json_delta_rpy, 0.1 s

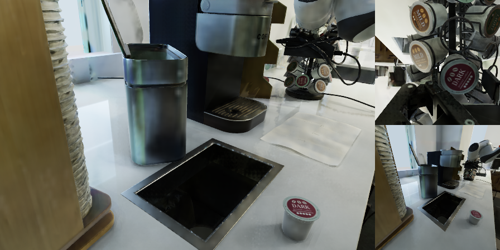R 457 -567 205, -6 -89 -44, 100 -6 0, 62. Camera 427 454 297, 41 -81 -42, -89 -46 4

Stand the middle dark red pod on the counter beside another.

{"arm": {"position": {"x": 0.0, "y": 0.3, "z": 0.5}}}
